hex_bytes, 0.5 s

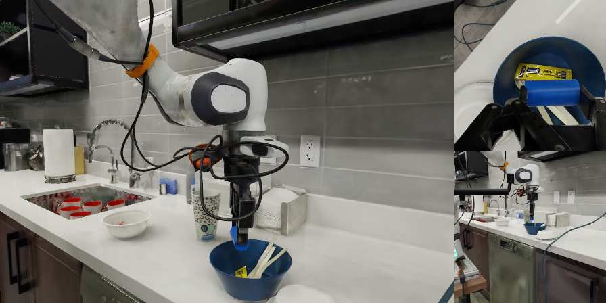R 27 222 532, -2 100 2, -14 -2 99, 60. Camera 344, 0 9 100, 100 0 0

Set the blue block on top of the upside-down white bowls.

4714DF7C9809806DE48D7
